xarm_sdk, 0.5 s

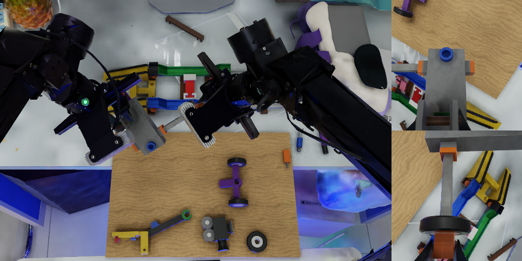R 322 -35 165, 17 55 -81, 68 53 51, 14. L 290 107 179, -3 -47 -88, -34 84 -43, 22. Camera -5 -2 855, 37 -2 -93, -4 -100 1
right.set_servo_cartesian([321.9, -34.7, 165.0, 148.2, -16.5, 137.9])
right.set_gripper_position(134)
left.set_servo_cartesian([289.7, 106.5, 179.1, -154.1, -10.4, -162.9])
left.set_gripper_position(211)

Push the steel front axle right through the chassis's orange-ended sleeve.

right.set_servo_cartesian([313.6, -13.2, 153.1, 148.2, -16.5, 137.9])
right.set_gripper_position(0)
left.set_servo_cartesian([289.5, 106.9, 179.0, -154.1, -10.5, -162.9])
left.set_gripper_position(0)
